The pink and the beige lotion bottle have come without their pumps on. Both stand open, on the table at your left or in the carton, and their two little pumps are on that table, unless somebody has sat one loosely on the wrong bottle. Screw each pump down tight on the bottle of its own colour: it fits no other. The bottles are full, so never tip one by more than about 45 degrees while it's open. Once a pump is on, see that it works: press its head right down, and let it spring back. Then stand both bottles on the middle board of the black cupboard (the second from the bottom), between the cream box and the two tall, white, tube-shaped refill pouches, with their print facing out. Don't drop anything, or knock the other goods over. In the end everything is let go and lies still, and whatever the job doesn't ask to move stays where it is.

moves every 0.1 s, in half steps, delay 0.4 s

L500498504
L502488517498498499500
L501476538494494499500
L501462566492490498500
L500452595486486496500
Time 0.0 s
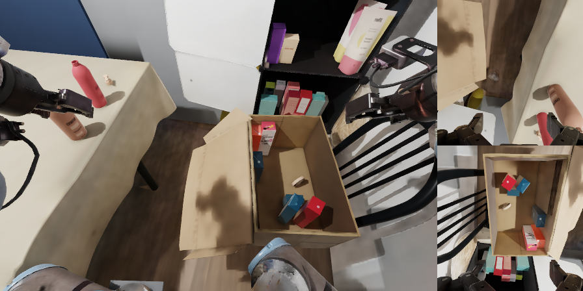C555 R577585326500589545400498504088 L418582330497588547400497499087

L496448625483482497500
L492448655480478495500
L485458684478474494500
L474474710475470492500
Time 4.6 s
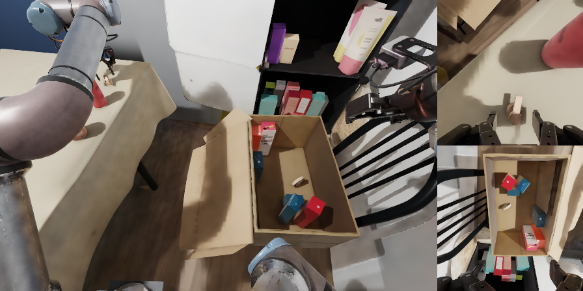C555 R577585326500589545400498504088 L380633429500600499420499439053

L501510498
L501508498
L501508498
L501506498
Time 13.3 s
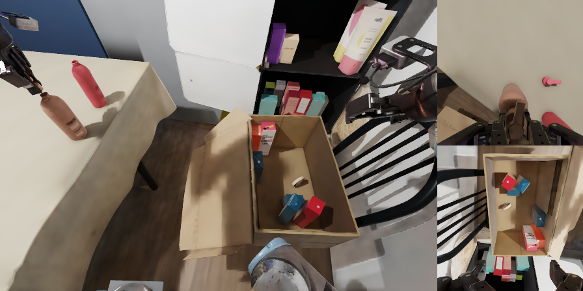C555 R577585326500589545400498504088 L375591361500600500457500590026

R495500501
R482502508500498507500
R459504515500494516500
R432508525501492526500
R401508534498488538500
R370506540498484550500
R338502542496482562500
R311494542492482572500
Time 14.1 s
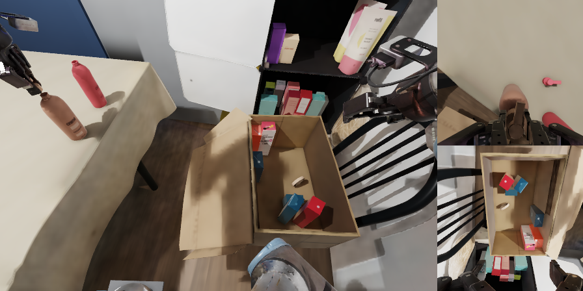C555 R575585327497589545400495503088 L375591361500600500457500590026

R288482538486482582500
R267468533481482591500
R254452524473484598500
R246436518465486603500
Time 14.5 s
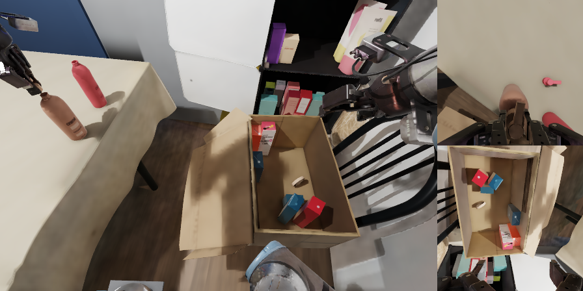C555 R560586332477587544403476497088 L375591361500600500457500590026

R243420511456488606500
R304432505463492583500
R310422504456494583500
R311412505448498585500
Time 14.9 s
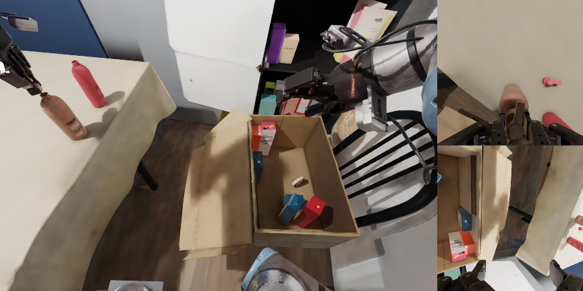C555 R533584336444575535419442493088 L375591361500600500457500590026

R301400511434500593500
R293394520420502597500
R296396531409506595500
R303408542401510590500
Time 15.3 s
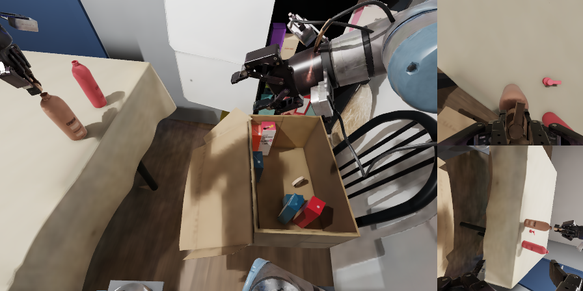C555 R506575337417552521447415502088 L375591361500600500457500590026

R311426556393512583500
R320452566388516576500
R324480575384518567500
R331514579381522556500
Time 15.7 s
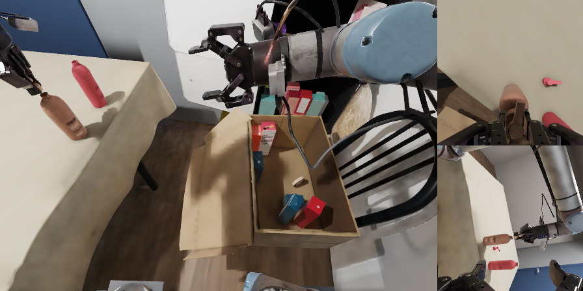C555 R479561339402516510489407535088 L375591361500600500457500590026

R333548578381524544500
R336582573383526533500
R342612563387528522500
R351636549392530513500
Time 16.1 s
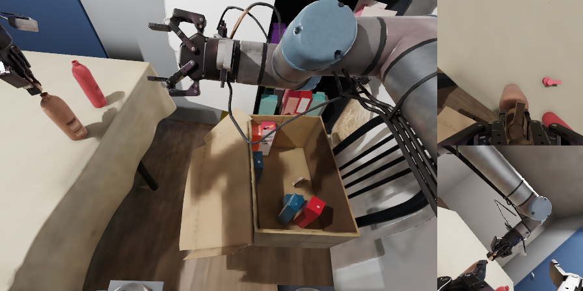C555 R459555346401492513515429569088 L375591361500600500457500590026

R360656533399530506500
R372668517408530499500
R383674501416530492500
R398672489425528489500
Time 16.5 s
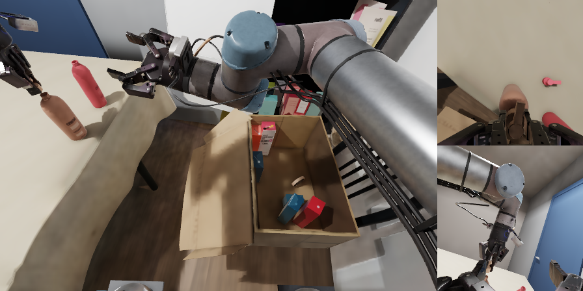C555 R437564356406487532534479592088 L375591361500600500457500590026

R413666479435526485500
R428652472443524483500
R442636468452522483500
R455616469461518484500
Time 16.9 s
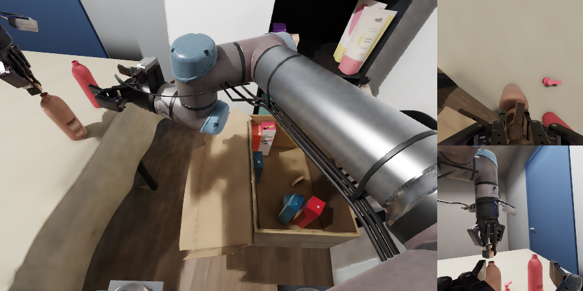C555 R424582358410500544544510589088 L375591361500600500457500590026

R468594472470516487500
R478568478478510490500
R486542485487506495500
R491524492493504496500
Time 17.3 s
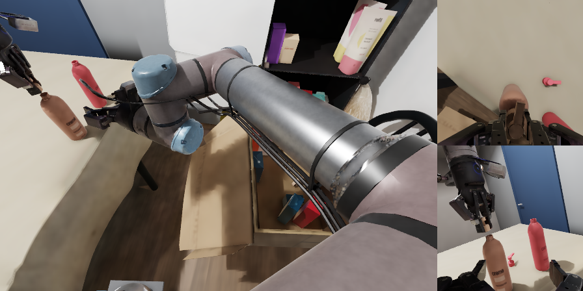C555 R414600355416518551554529579088 L375591361500600500457500590026

R495512497
R498506499
hold
hold
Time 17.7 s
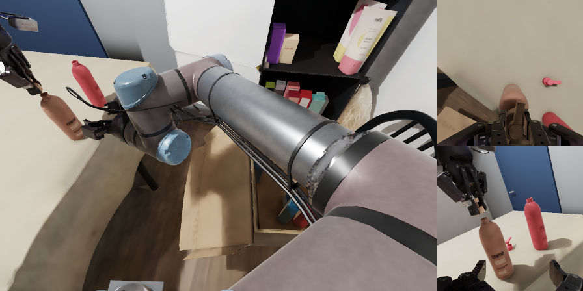C555 R411609352419527552559534573088 L375591361500600500457500590026

hold
R485504503505496499500
R450510510519484495500
R405520516540468491500
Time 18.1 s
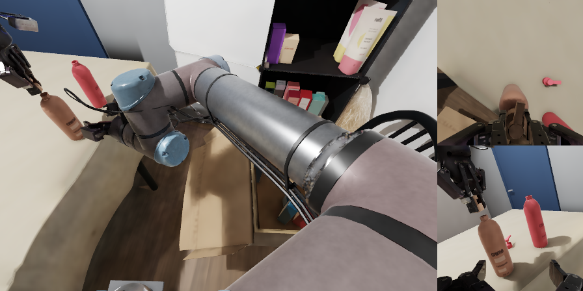C555 R411610352420528553560534573088 L375591361500600500457500590026

R369530518558456488500
R354538516567452488500
R373536511560458489500
R408528506544470493500
R445518503528482496500
R469510501515490497500
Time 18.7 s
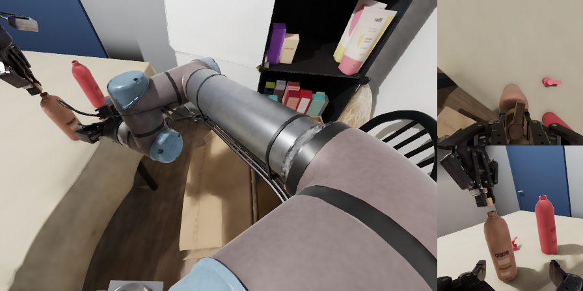C555 R401613354415524548552522582088 L375591361500600500457500590026

R486504501507494500500
R493502500
hold
hold
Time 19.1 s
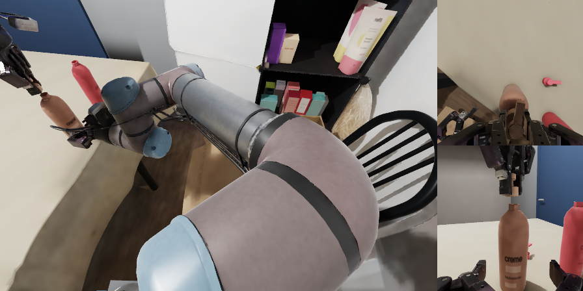C555 R389616355410518539541503591088 L375591361500600500457500590026

hold
hold
hold
hold
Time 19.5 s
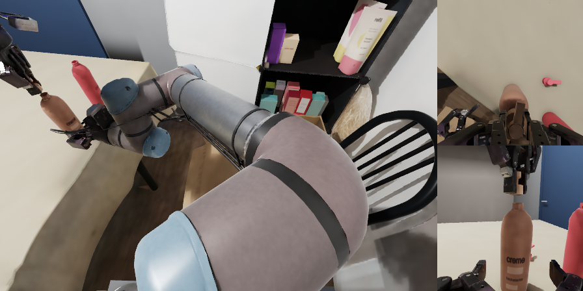C555 R388617355409518538539500592088 L375591361500600500457500590026

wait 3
R491498504500500500492
R479498508500500500492
R467496513500500500492
R461498514
R459498515
R461500514
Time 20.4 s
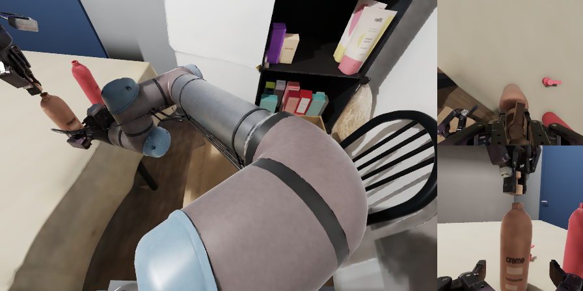C555 R387617355409517538539500592087 L375591361500600500457500590026

R465500512
R468500511
R471500511
R472500509
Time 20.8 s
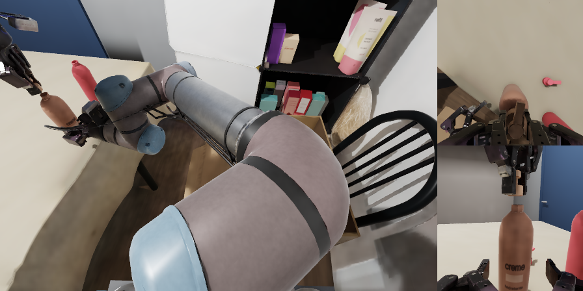C555 R384616357409517538539500592079 L375591361500600500457500590026

R474502508
R476502509
R477502507
R480502507
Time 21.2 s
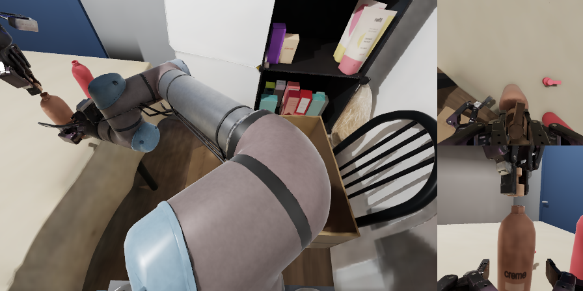C555 R380616359409517538539500592079 L375591361500600500457500590026

R481502505
R484502504
R485502503
R486502504
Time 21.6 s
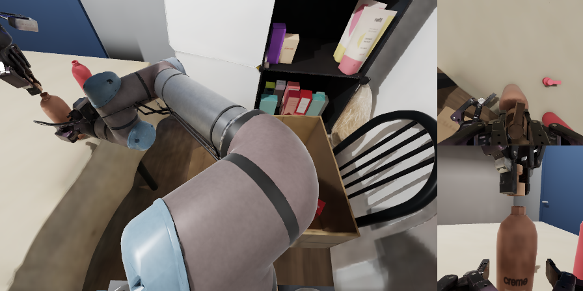C555 R377616360409517538539500592079 L375591361500600500457500590026

R487502502
R489502503
R489502503
R489502503
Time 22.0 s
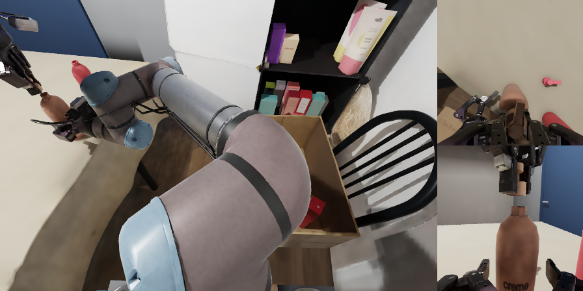C555 R375616360409517538539500592079 L375591361500600500457500590026

R489502503
R490502501
R490502501
R490502501
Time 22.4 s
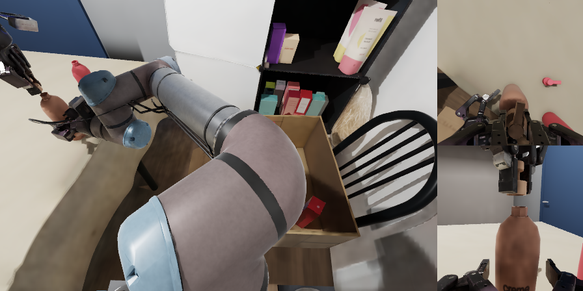C555 R374616361409517538539500592079 L375591361500600500457500590026

R490502501
R490502501
R490502501
R492502502500500500460
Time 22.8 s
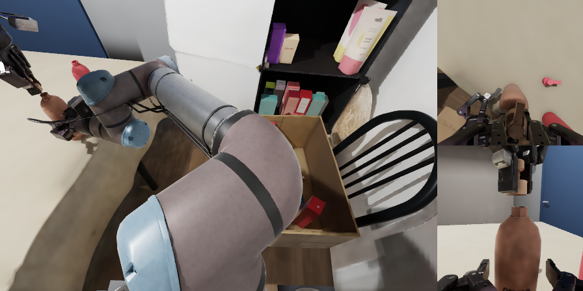C555 R373616361409517538539500592079 L375591361500600500457500590026

R493502500500500500460
R496502500500500500460
hold
R498502499500500500460
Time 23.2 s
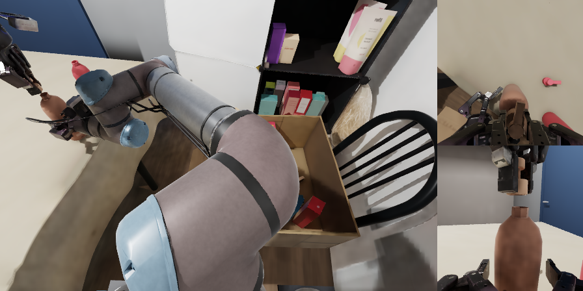C555 R372616362409517538539500592079 L375591361500600500457500590026

R498502499500500500460
R498502499500500500460
R498502499500500500460
R498502499500500500460
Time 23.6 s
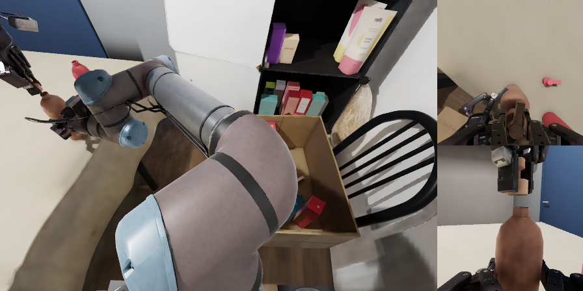C555 R372616362409517538539500592058 L375591361500600500457500590026

hold
hold
hold
hold
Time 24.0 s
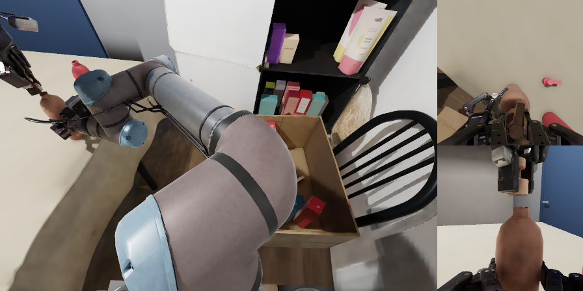C555 R372616362409517538539500592057 L375591361500600500457500590026

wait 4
L501504503
L500508504497500501490
L499510506496500502490
L499512506
L499512506
L499510506496500502490
L500510504
L500510504
L500508504
L501508503
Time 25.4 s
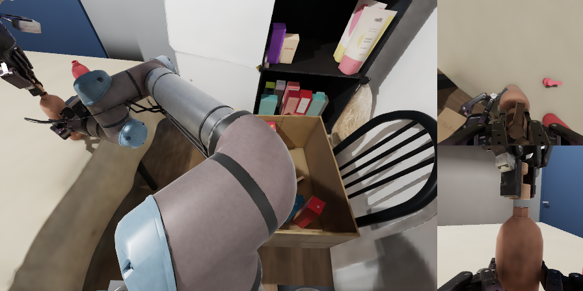C555 R371616362409517538539500592057 L375593362499600499457501590026

L499508502
L499508502
L500510500
L500510500
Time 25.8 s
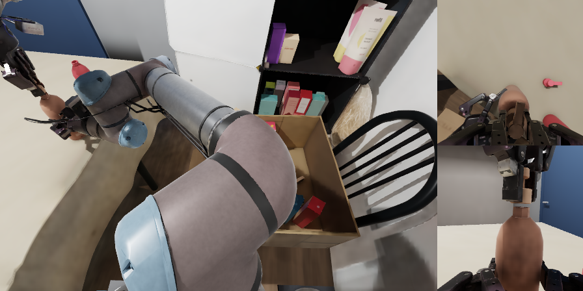C555 R371616362409517538539500592057 L375594362499600498457502590026

L500510500
L500510500
L500508500
L500508500
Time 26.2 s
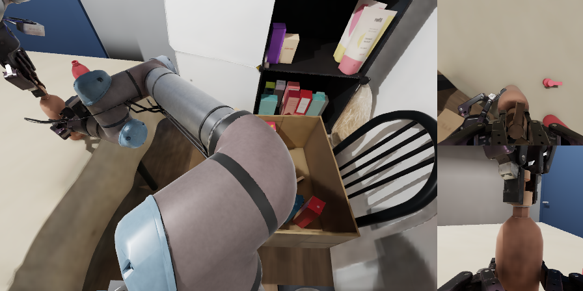C555 R371616362409517538539500592057 L375595362499600498457502590026

L500508500
L500506500
hold
L500502500500500500514
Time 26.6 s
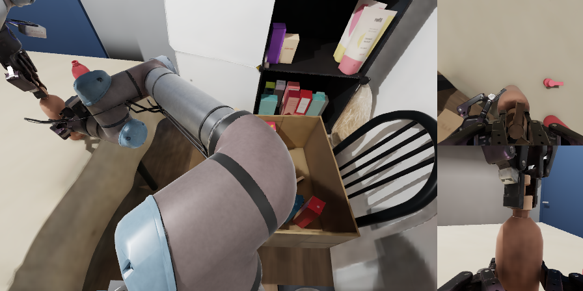C555 R371616362409517538539500592056 L375596362499600498457502590026

L500500500500500500509
L500500500500500500509
L500500500500500500509
hold
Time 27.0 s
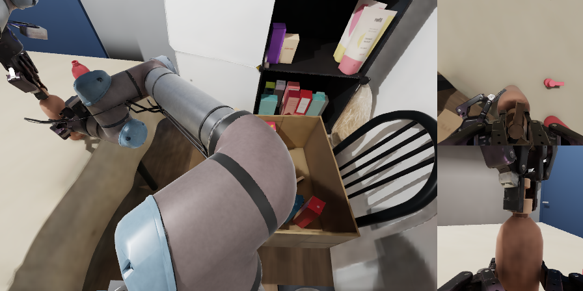C555 R371616362409517538539500592056 L375597362499600497457502590026

hold
hold
hold
hold
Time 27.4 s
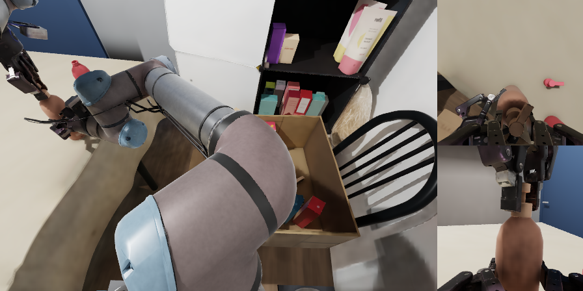C555 R371616362409517538539500592056 L375597362499600497457502590035

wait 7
L500502500
hold
L500506500
L500506500
L500506500
L500506500
L500508500
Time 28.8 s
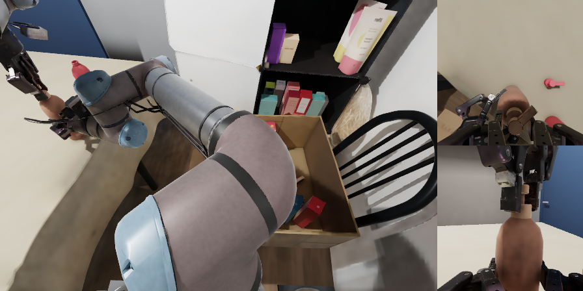C555 R371616362409517538539500592056 L375597362499600497457502590035

L500508500
L500506500498526499500
L500504500498550499500
L500500500498574499500
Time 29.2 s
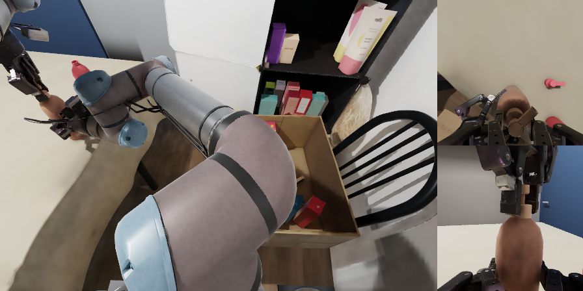C555 R371616362409517538539500592056 L375598362499600497457502590035

L500500500498590499500
L500500500498572499466
L500500500498552499466
L500500500500530500466
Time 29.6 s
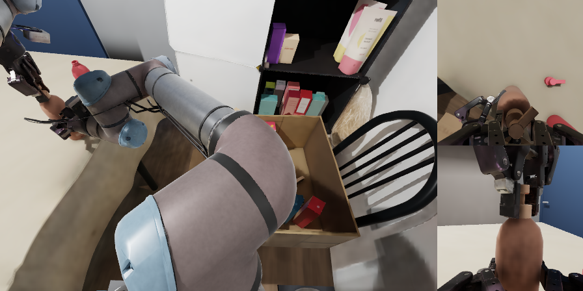C555 R371616362409517538539500592056 L375598362499600497465502594035

L500500500500514500490
L500500500500506500474
L500500500500502500474
L500500500500502500474
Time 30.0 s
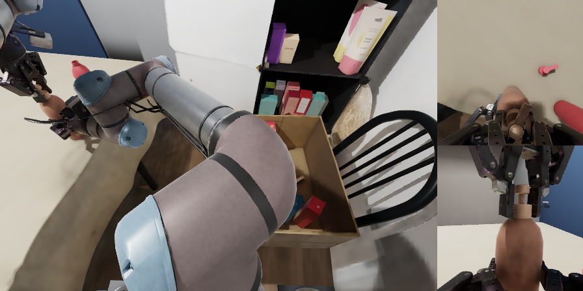C555 R371616362409517538539500592056 L375599362498600497495503600030

hold
hold
hold
hold
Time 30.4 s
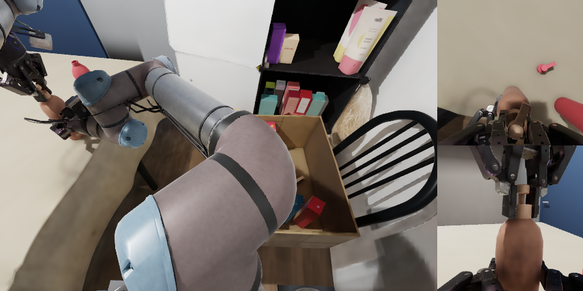C555 R371616362409517538539500592056 L375599362498600497500503600026

L500500500501522498490
L500500500499548497490
L500500500499570497490
L500500500498586496490
L500500500498594496490
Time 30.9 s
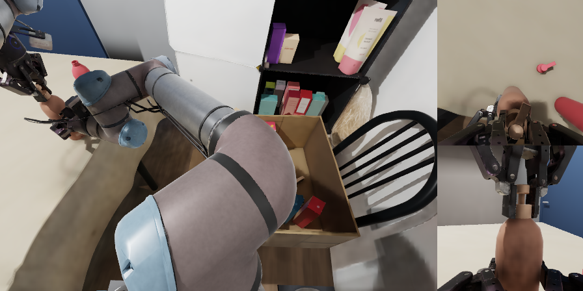C555 R371616362409517538539500592056 L375599362498600497501503600026

L500500500498598496490
L500500500498598496490
L500500500498600496490
L499500502499600495490
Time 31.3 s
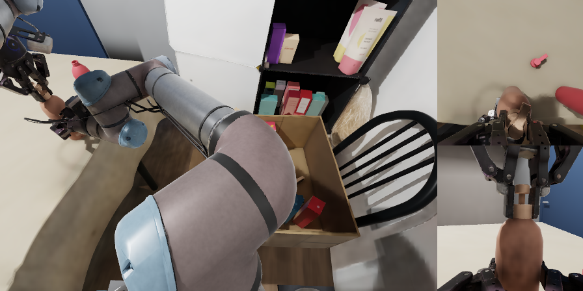C555 R371616362409517538539500592056 L375599362498600497530504595026

L499500502499600495490
L499500502499600495490
L499500502500600496490
L502500501499600497490
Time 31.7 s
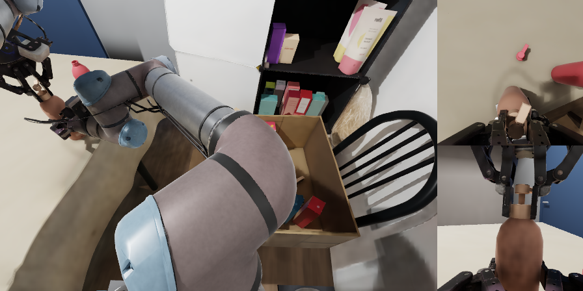C555 R371616362409517538539500592056 L375599362498600496562504578026

L502500501499600497490
L502500501499576497490
L502500501499552497490
L502500501498530499490
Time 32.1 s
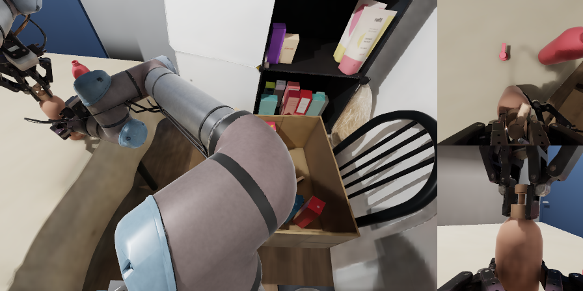C555 R371616362409517538539500592056 L375599362499600496589503546027

L502500501498516499490
L502500501500508500490
hold
hold
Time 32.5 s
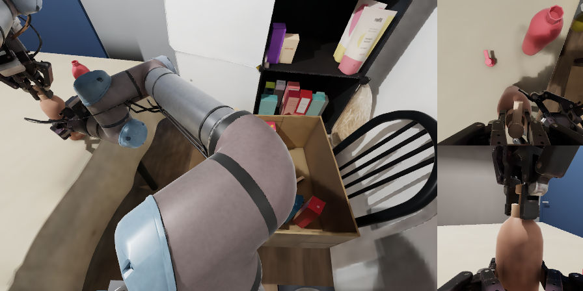C555 R371616362409517538539500592056 L374599362498600496599502514027

hold
hold
hold
hold
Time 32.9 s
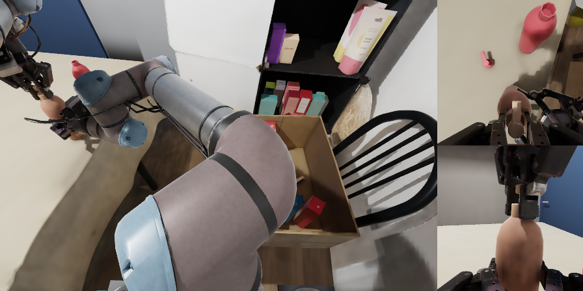C555 R371616362409517538539500592056 L375599362498600496600502509026

L500500500500498500514
L500500500500498500510
L500500500500498500510
L500500500500498500510
L498500499500498500506
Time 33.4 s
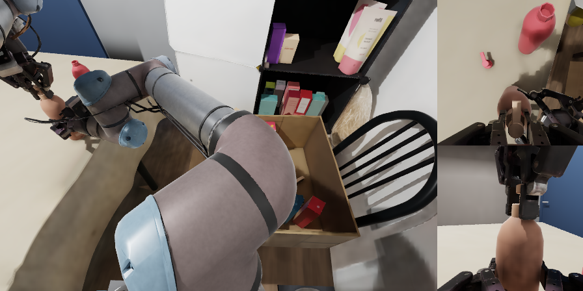C555 R372616362409517538539500592056 L375599362498600496600502508026

hold
hold
hold
hold
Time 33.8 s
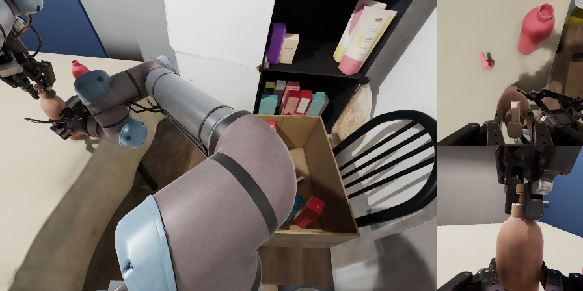C555 R372616362409517538539500592056 L375599362498600496600502509036

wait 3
L502488501
L502476501
L502464501
L501456503
L501456503
R500494500 L502454504
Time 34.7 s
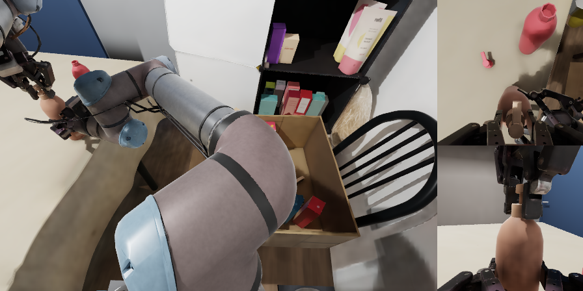C555 R372616362409517538539500592056 L375598362498600496600502509037

R500486500 L503454502
R500480500 L503452502
R500474500 L503452502
R500470500 L503454502
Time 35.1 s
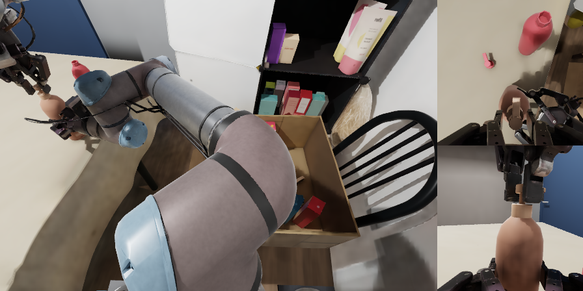C555 R372616362409517538539500592056 L375593362498600496600502509037

R499472502 L502464504500500500464
R499474502 L501476503500500500464
R499478502 L502486501500500500464
R499482502 L502494501
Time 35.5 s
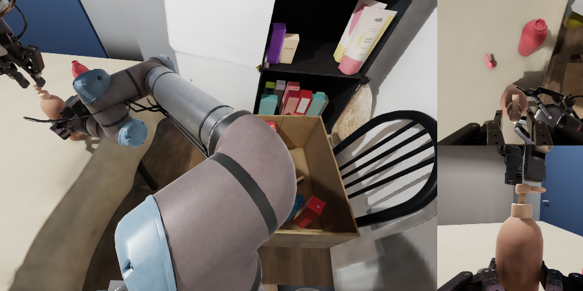C555 R372616362409518538539501592056 L375587362498600496600502509037

R499484502 L502498501500500500480
R502484501
R502486501
R502488501
